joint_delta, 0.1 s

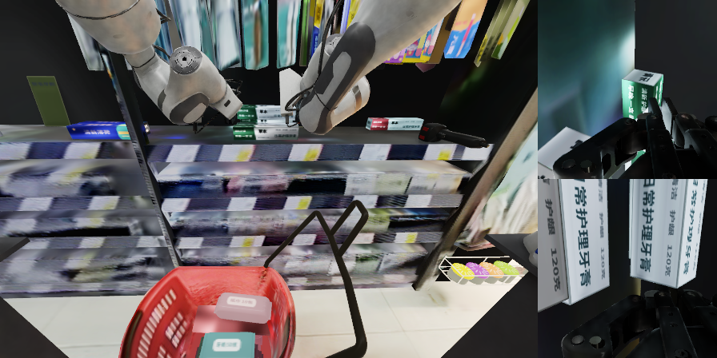R joints -74 -56 119 -122 36 189 122, 566 -135 82, 85 9 -52, 52 2 85, 7. L joints -104 60 60 -121 -24 197 42, 570 113 75, 88 -16 -45, 46 -1 89, 9. Camera -217 -4 198, 88 -2 -47, -2 -100 1

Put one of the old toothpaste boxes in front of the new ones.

R539471478489520517520501 L476498508482476531511499
